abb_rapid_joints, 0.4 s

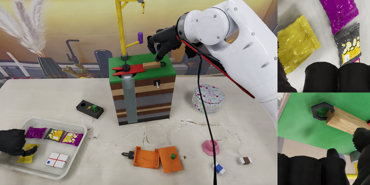R joints -36 -61 53 -89 -35 -2 56, 578 -66 326, -6 42 -90, -99 -15 0, 30, tips -33 -125 207, -20 -154 204, -30 -119 117, -5 -123 123, 0 -119 94. L joints 52 -25 -29 -49 131 -12 80, 394 464 49, 22 3 -97, 14 -99 0, 58, tips -24 104 223, -12 172 215, -11 112 130, -3 124 111, 16 121 105. Camera 71 -10 673, 69 2 -72, -2 -100 -4
T_ROB_R: MoveAbsJ [-35.7,-60.9,52.6,-89.0,-34.9,-2.5,55.6], vmax, fine, tool0;
T_ROB_R: g_MoveTo 29.7;
T_ROB_R: Set_thumb [-33.0,-124.5,206.5];
T_ROB_R: Set_index [-19.6,-153.7,204.0];
T_ROB_R: Set_middle [-29.6,-119.0,116.6];
T_ROB_R: Set_ring [-5.0,-123.0,122.7];
T_ROB_R: Set_little [0.2,-118.8,94.1];
T_ROB_L: MoveAbsJ [51.9,-24.6,-28.9,-48.7,130.7,-12.0,80.3], vmax, fine, tool0;
T_ROB_L: g_MoveTo 57.7;
T_ROB_L: Set_thumb [-24.3,103.8,223.4];
T_ROB_L: Set_index [-11.7,171.6,215.0];
T_ROB_L: Set_middle [-11.0,112.5,130.2];
T_ROB_L: Set_ring [-3.2,123.6,110.8];
T_ROB_L: Set_little [16.4,121.2,105.2];

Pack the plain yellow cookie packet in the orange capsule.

T_ROB_R: g_MoveTo 31.4;
T_ROB_R: Set_thumb [-32.7,-124.5,206.5];
T_ROB_R: Set_index [-19.3,-153.2,203.7];
T_ROB_R: Set_little [0.2,-118.8,94.0];
T_ROB_L: MoveAbsJ [47.9,-32.7,-26.8,-35.9,134.4,-7.4,84.4], vmax, fine, tool0;
T_ROB_L: g_MoveTo 60.1;
T_ROB_L: Set_thumb [-24.1,104.0,223.4];
T_ROB_L: Set_index [-11.5,171.3,214.9];
